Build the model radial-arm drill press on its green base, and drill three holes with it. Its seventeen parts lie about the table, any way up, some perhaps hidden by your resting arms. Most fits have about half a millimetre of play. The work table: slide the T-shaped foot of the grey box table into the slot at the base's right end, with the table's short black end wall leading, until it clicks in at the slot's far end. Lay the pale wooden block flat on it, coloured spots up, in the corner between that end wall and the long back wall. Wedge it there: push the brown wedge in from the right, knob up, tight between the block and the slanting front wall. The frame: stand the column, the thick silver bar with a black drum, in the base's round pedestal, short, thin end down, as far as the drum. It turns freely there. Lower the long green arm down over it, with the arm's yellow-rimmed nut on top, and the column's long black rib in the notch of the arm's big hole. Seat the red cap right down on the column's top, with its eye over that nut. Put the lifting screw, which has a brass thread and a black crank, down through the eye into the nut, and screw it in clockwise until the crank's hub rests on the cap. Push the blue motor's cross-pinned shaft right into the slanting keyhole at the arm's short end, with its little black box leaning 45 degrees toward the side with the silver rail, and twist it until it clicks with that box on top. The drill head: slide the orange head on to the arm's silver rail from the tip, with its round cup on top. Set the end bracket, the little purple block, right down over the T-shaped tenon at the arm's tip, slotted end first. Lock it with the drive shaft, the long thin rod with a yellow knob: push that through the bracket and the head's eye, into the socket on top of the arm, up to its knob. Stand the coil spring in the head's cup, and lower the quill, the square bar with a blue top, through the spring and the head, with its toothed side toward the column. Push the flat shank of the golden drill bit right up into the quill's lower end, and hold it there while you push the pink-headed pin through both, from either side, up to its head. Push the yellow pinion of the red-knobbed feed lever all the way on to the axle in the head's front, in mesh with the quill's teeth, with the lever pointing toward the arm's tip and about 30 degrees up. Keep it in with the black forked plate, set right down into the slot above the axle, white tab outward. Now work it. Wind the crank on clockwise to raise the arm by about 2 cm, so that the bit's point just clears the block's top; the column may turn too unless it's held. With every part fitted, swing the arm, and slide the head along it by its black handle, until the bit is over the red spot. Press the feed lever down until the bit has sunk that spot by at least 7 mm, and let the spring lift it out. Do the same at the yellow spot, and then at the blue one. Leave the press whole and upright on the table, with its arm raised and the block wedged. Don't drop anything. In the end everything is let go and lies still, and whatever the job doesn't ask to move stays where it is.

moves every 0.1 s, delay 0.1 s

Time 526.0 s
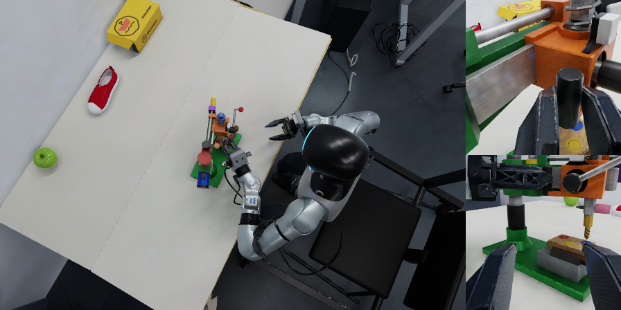C577 R533763334406477473471503596040e615752342 L493752326454507588589502546015e515744239

hold
hold
hold
R498499502504499501489
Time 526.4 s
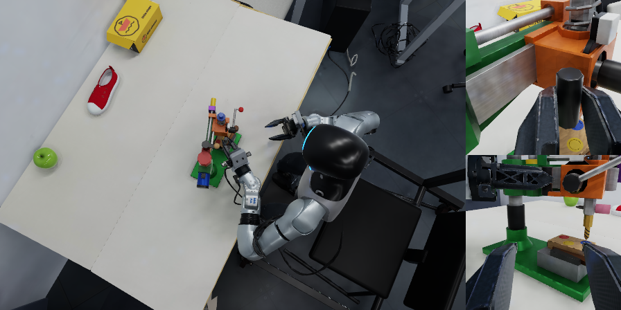C577 R533763334406477473471503596040e615752342 L493752326453507588588503547015e515744239

R497497504509498502489
R495495506516497503493
R493493508520496504500
R492492509522495505500
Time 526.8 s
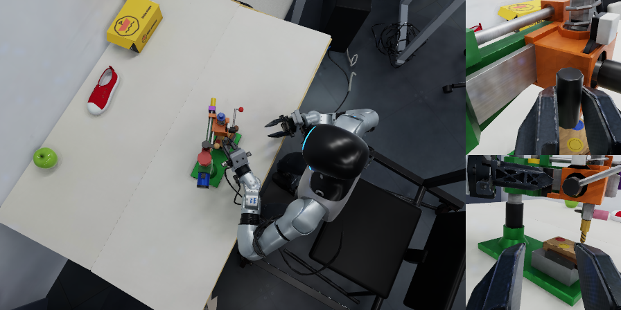C577 R532761336408479467468489594030e613751345 L493752326453507588588503547015e515744239

R492492511522495505500
R492492511522495505500
R492492511522496505500
R492492512522496505500
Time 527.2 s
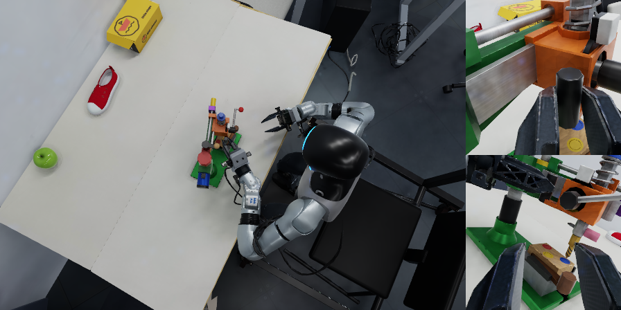C577 R529759339412484455463464586030e609750350 L493752326453507588588503547015e515744239

R492491512522496505500
R492491513522495506500
R492491512522495506500
R491491513523496506500
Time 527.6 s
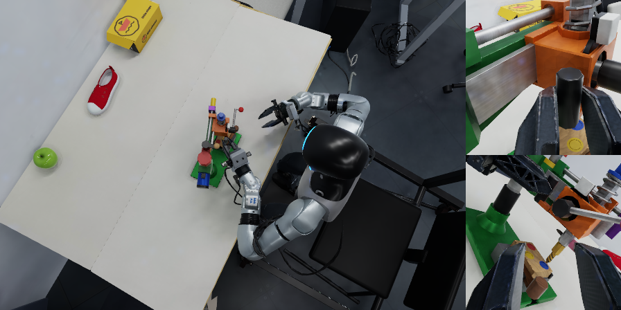C577 R526756343416492446460441571030e605748355 L493752326453507588588503547015e515744239

R491490513523496505500
R491490514523496505500
R491489514522496506500
R491489514522496506500
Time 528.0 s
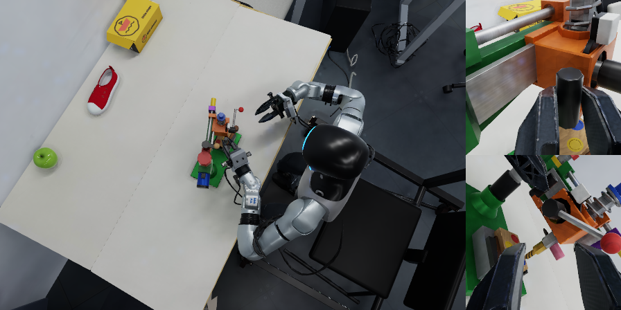C577 R523753346420503440460423550030e600746359 L493752326453507588588503547015e515744239

R491489514522496506500
R491489514522496506500
R491489514522496506500
R491488514522497506500
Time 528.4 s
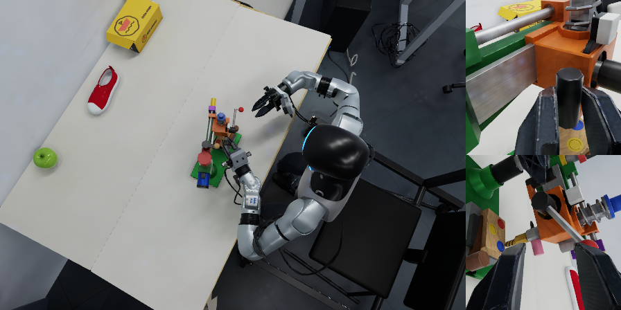C577 R519749350424515436463410522030e594742363 L493752326453507588588503547015e515744239

R491488514522497506500
R491487514522496506500
R491487515522496507500
R491488515522496506500
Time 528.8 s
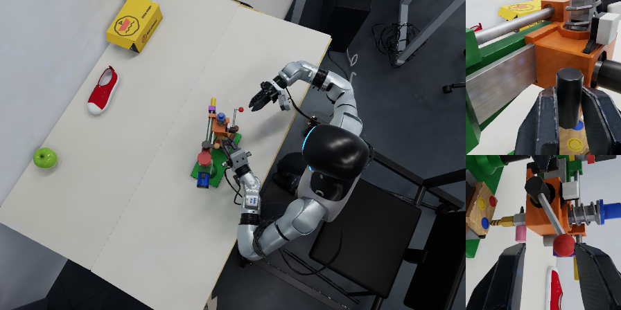C577 R516746353427525437468405499030e589740366 L493752326453507588588503547015e515744239

R492489514522496506500
R494491511514498504500
R497495507507500503500
R499495505
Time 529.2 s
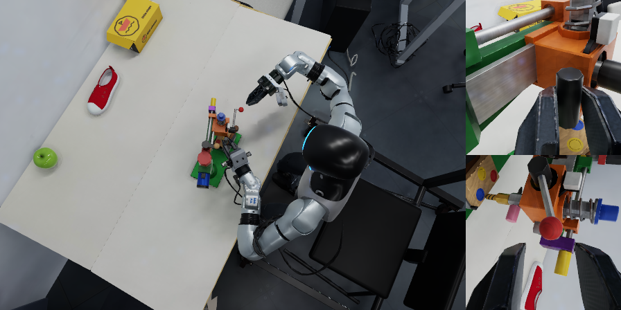C577 R515744356429535439472406480030e585737367 L493752326453507588588503547015e515744239

R498493504
R498491503
R498491503
R498493503
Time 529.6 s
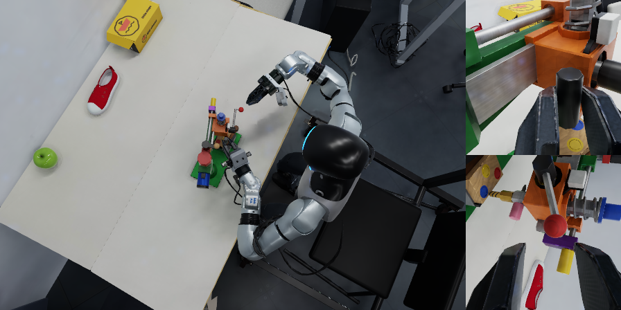C577 R515744356428534440472406479030e585737368 L493752326453507588588503547015e515744239

R499495502
R499497501
hold
hold
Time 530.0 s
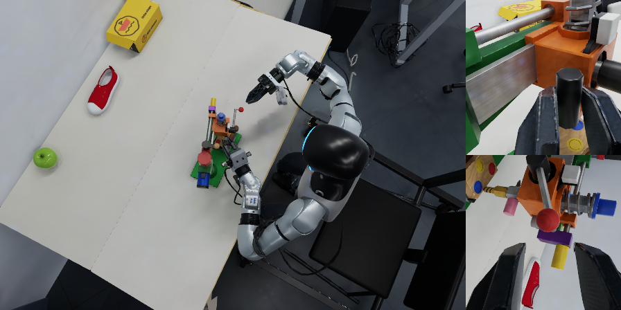C577 R514743357428534440473406479030e584737367 L493752326453507588588503547015e515744239

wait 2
R495502494
R490505490
R488507488
R492506492
R493506493
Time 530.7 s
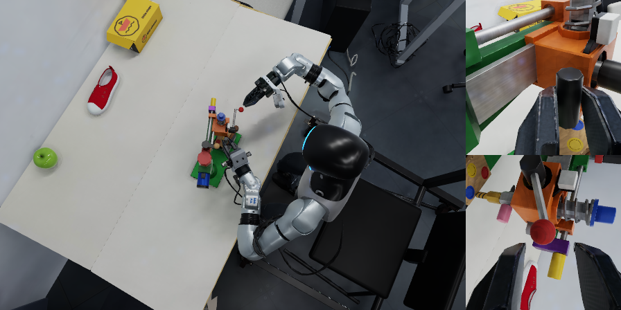C577 R511744353427532439475405480030e583739367 L493752326453507588588503547015e515744239

R493506494
R493507494
R493506494
R493506494
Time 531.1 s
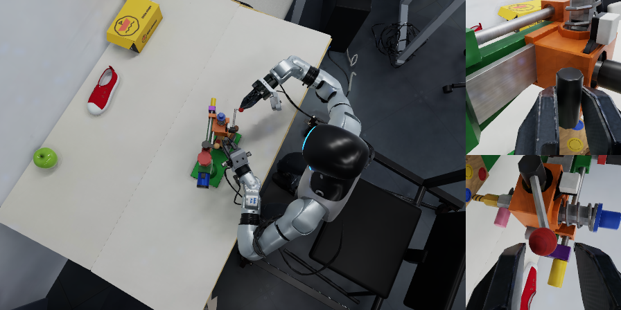C577 R509745352427533440474405480030e581740366 L493752326453507588588503547015e515744239

R493506493
R495506495
R497505496
R499503498
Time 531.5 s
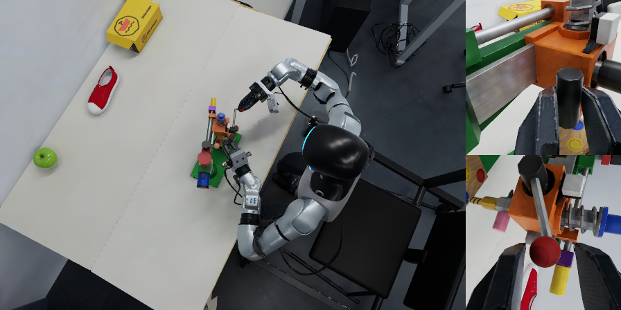C577 R507746350427533440474405480030e580741366 L493752326453507588588503547015e515744239

R500503498
R500502498
R500502498
R500502499
hold
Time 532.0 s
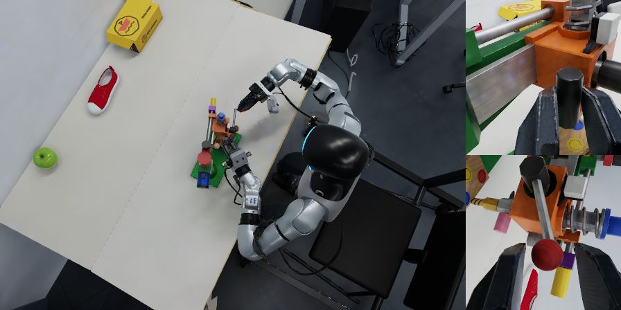C577 R507746350428533440474406479030e580741366 L493752326453507588588503547015e515744239

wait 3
R500500500500500499494
R500500500500500499494
R500500499499500500488
R500499500499500500488
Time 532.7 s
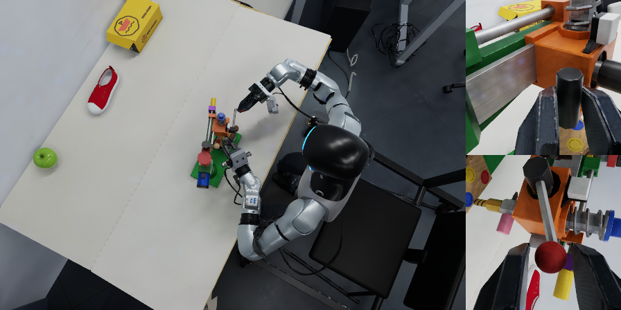C577 R507746350428534440473406479021e580741366 L493752326453507588588503547015e515744239

R500499500499500500488
R500499500499500500490
R500500501500500500494
R500500501500500500494
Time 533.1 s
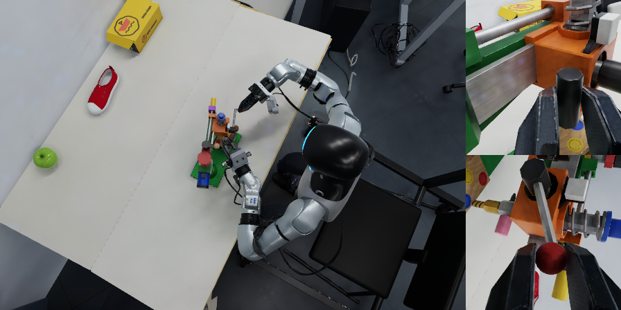C577 R507746350428534439473406480017e580741366 L493752326453507588588503547015e515744239

R500500501500500500494
R500500500500500500504
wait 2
R499500500500500500508 L500500497
R498500499500499500500 L499500494500499500500
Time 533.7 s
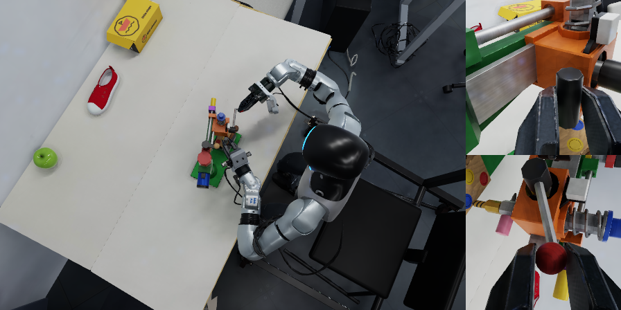C577 R507746350428534439473406480017e580741366 L493752326453507588588503547015e515744239

R497500499 L499500493
R496500498500499500500 L498500492500498500500
R496500498 L497500492
R495500497500499500500 L497500492500497500500
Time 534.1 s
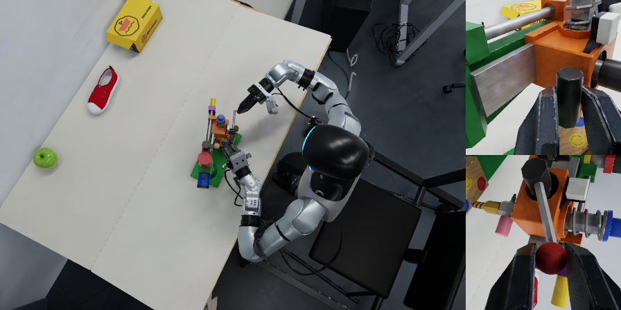C577 R506746348430533437474406479017e578741365 L493752323452507587588502548015e515743238

R495500497 L497500492499497501500
R495501497501499500500 L497500491499497501500
R496501496501499500500 L498500491499497501500
R495500496501499500500 L497499491
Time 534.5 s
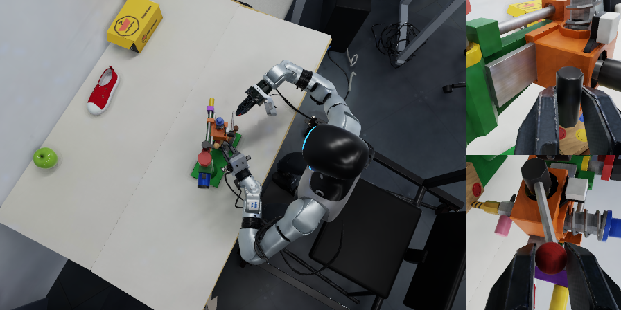C577 R505746346431533435475406478017e576741365 L492752321449507586586502551015e516743236

R496500497500499499500 L497499491500497500500
R495500496 L497499491
R495500496500499499500 L498499491500497500500
R496500495 L498499492
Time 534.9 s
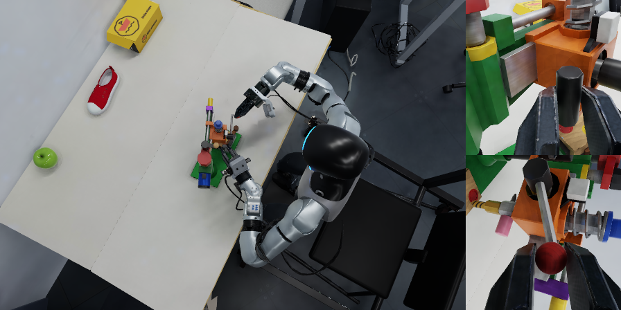C577 R504746344433534433475406477017e575741365 L491752318447507585585502553015e517742234

R496500495500499500500 L498500493500497501500
R497500495 L499499494
R498500497 L499500496
R498501498 L499499497
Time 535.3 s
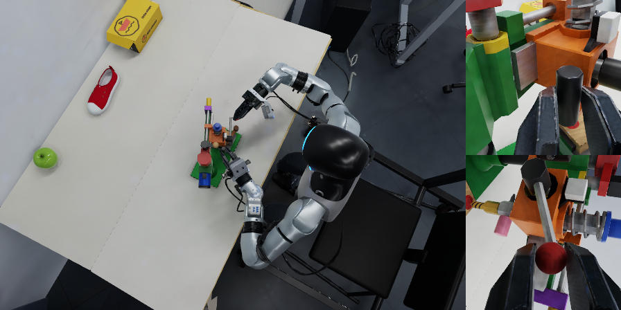C577 R503746342434533432476406477017e574741365 L491752316445507583584502555015e518741233

hold
hold
hold
hold
hold
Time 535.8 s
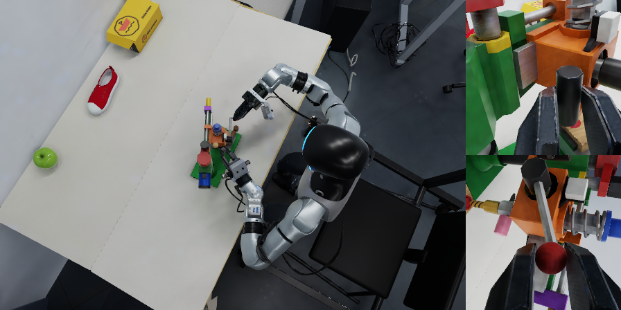C577 R503746342434533433476406477017e574741364 L491752316445507583584502555015e518741233

hold
hold
hold
R500507503
R500515505
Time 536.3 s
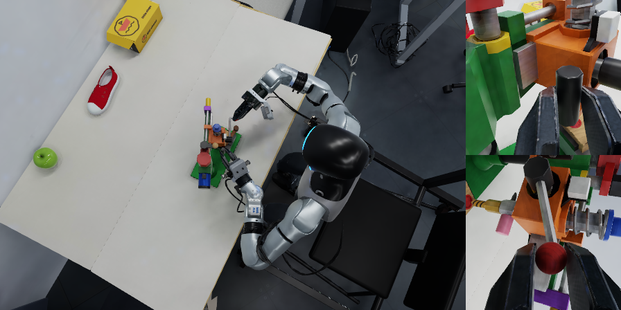C577 R503747342434534433475406477017e573742364 L491752316445507583583503555015e518741233

R501521506
R501524504
R501524501
R501523499
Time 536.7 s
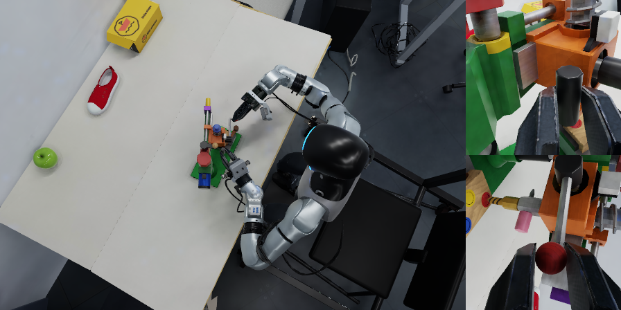C577 R503754344433533433475406478017e573744363 L491752316445507583583503555015e518741233

R501523496
R501523494
R501521492
R501517492
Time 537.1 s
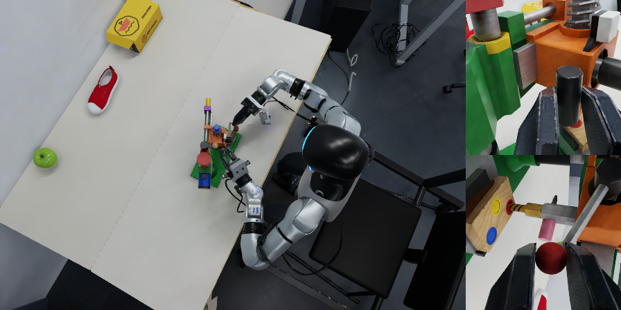C577 R502761342433533433475406478017e573747360 L491752316445507583584503555015e518741233

R500514492
R501509495
R501507495
R501506495
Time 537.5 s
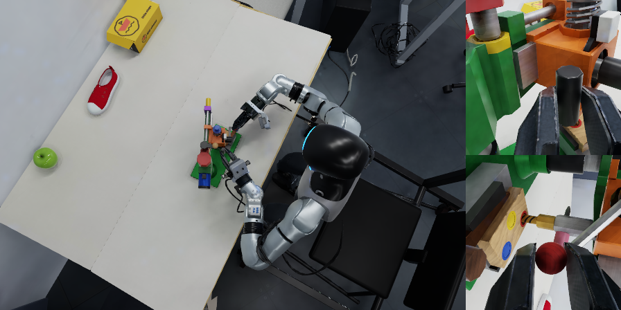C577 R502765340433533433476406478017e573750358 L491752316445507583584503555015e518741233

R501507493
R501507493
R501507493
R501506494
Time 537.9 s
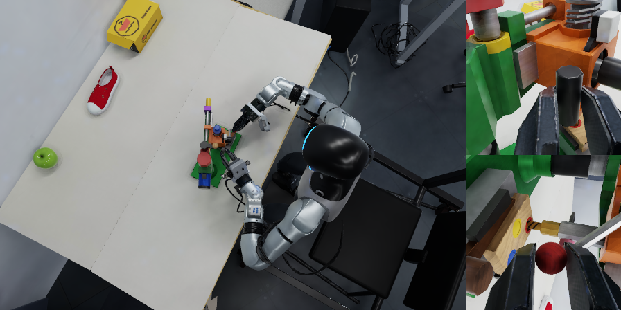C577 R502767338433533433475406478017e573751358 L491752316445507583584503555015e518741233

R501504496
R501503497
R501502498
R501502498
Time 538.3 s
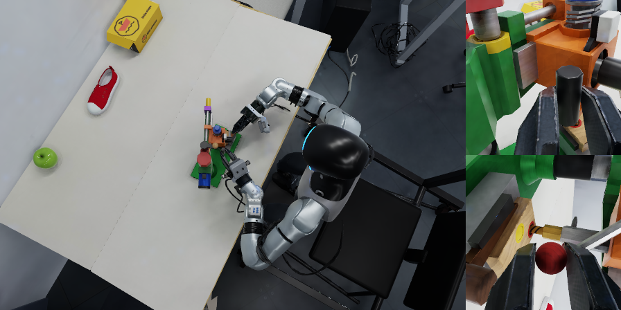C577 R502767337433533433476406478017e573751357 L491752316445507583584503555015e518741233

R501502498
R501502498
R501501498
R501501498
R501501499
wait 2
R500495505
R500489511
R500483514
R500480514
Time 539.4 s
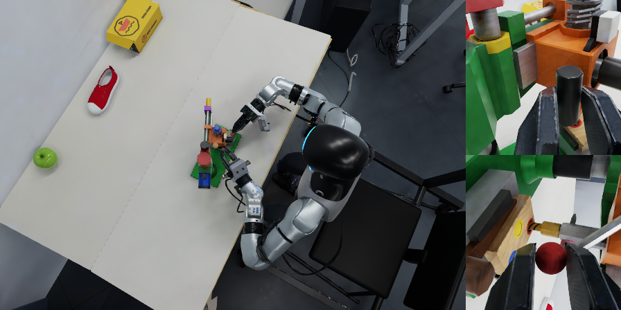C577 R502765340434534433475406476017e572749359 L491752316445507583584503555015e518741233

R500478511
R500477510
R500475507
R500475505
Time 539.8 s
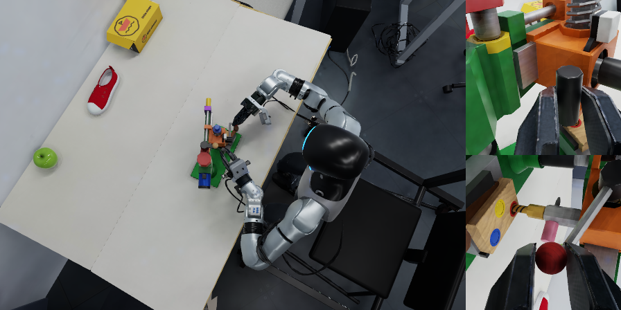C577 R503758343434535433474406476017e572745362 L491752316445507583584503555015e518741233

R499474502
R499473500
R499473496
R499473494
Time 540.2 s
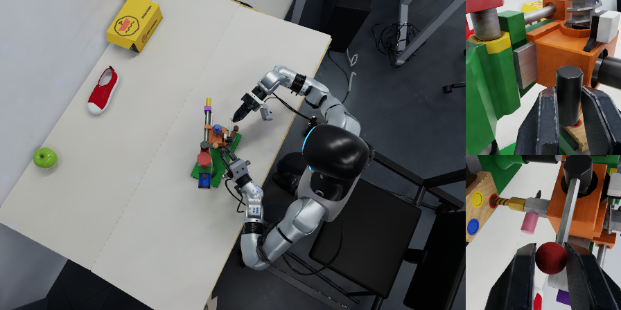C577 R503752343434536433474407476017e573743363 L491752316445507583584503555015e518741233

R499480495
R499486496
R499492498
R499494499
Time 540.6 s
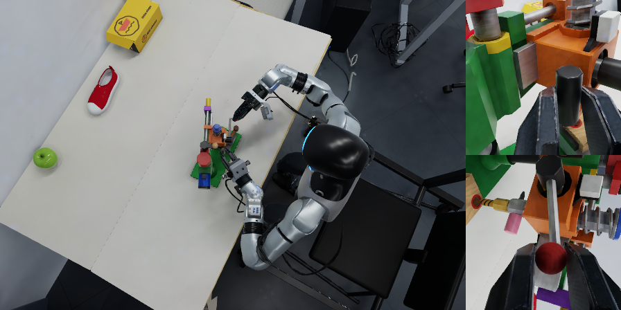C577 R503748342434535434474406477017e574742364 L491752316445507583583503555015e518741233

R499495499
R499495499
R499495499
R499496499
R499497499
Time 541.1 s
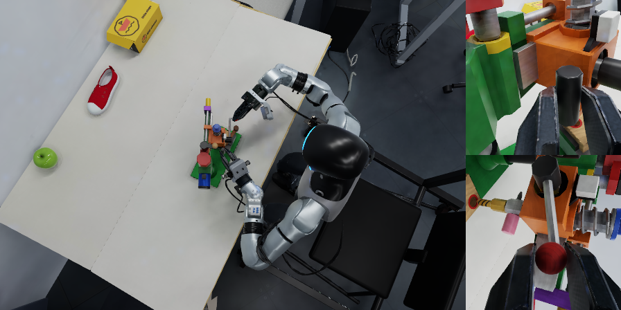C577 R503747342434535433474406477017e574742364 L491752316445507583583503555015e518741233

R499498500
R499498500
R502498500500502501500 L502501502500502500500
R505499501500504501500 L503501504500504500500
R507498501500505501500 L503501504500506500500
R508499502500506500500 L504500504500507499500
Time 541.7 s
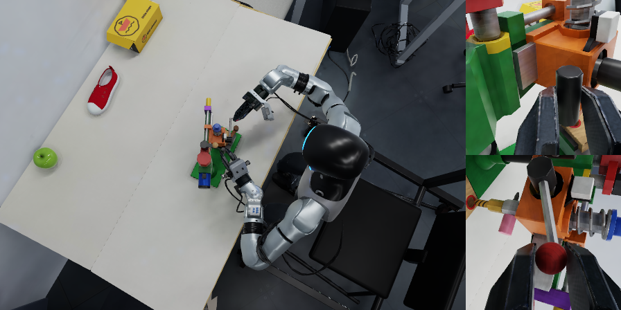C577 R504747342431533435474406479017e576743364 L491752316447507585585503553015e518740233

R508499502501506500500 L504500504500507499500
R500500500500500500500 L500500500500500500500
R500500500500500500500 L500500500500500500500
R500503501
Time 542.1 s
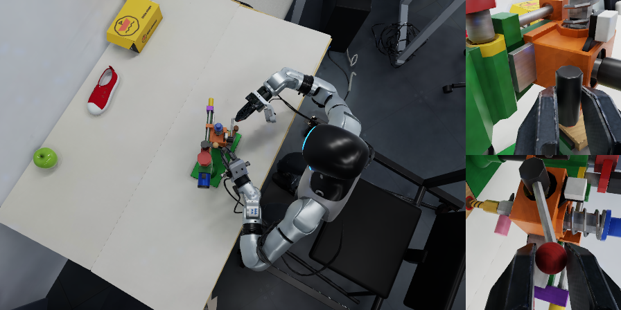C577 R504746341430532437475405480017e579744364 L491752317450507586587504550015e517739232

R503504501
R502502501
R502503501
R502503501
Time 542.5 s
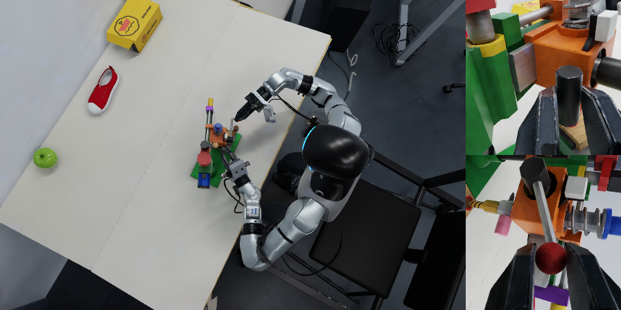C577 R505746341429532437474405481017e579744364 L491752317450507586587504550015e517740232

R502503501
R501502501
R501501501
hold
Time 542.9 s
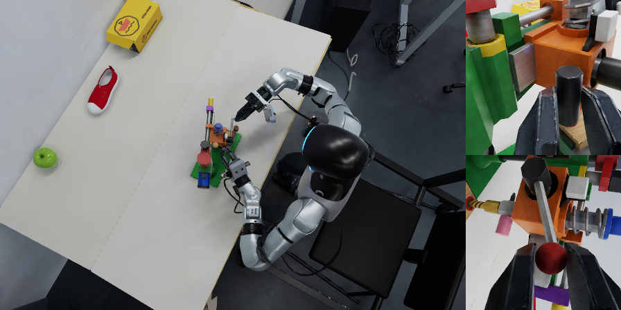C577 R505746342429532437474405481017e580744364 L491752317450507586587504550015e517739232

R504501501501502500500 L502500502500502500500
R506501501500505500500 L503500503500505500500
R508500500501506500500 L503500505500506500500
R505498500501504500500 L502500504500505500500
R505498501502504501500 L503499504501505500500
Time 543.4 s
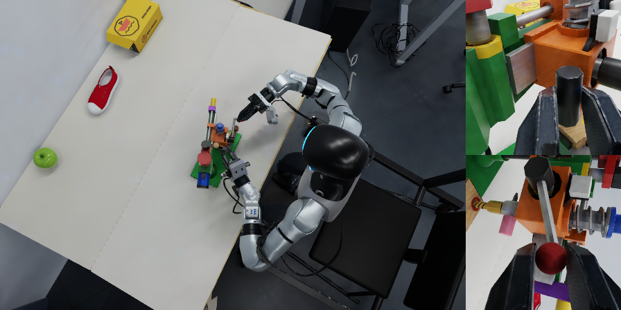C577 R507747341426532441472405483017e583745363 L492752317454507589589505545015e517739232

R506499500501505500500 L504499504501506500500
R508499500501506500500 L504499504501507500500
R506498501501504501500 L503499503500505500500
R506499501501504501500 L504499503500505500500
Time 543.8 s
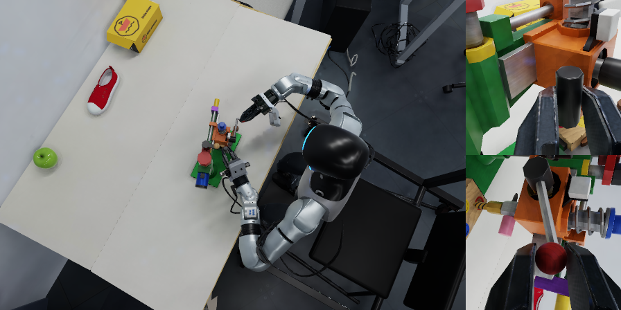C577 R509747341423532445471405485017e587746362 L493752318460507591591504540015e517738232

R506499501502505501500 L504499503500506500500
R507499501501507500500 L505499503501507500500
R506498501501505500500 L504499502501505499500
R503499502501503500500 L503499502501503499500
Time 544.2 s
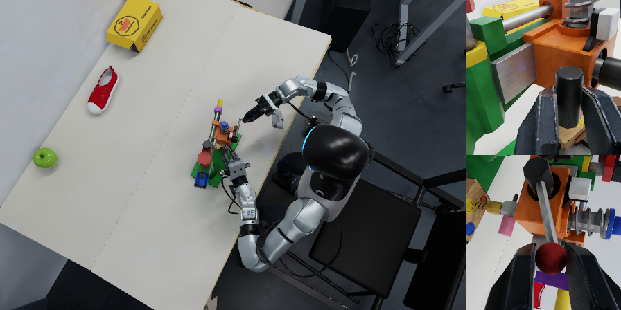C577 R512747341420532450470405486017e590747361 L494752319465507593594504535015e517738232

R500499502 L502499501
R499500502 L501499501
R499500503 L501499501
R500500502
R500500502 L501499501
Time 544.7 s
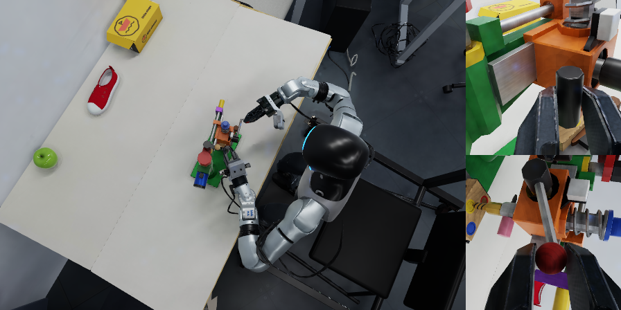C577 R512747340420533450471406485017e591747361 L494752319466507594594504534015e517738232

hold
hold
hold
R501507503
R503514505
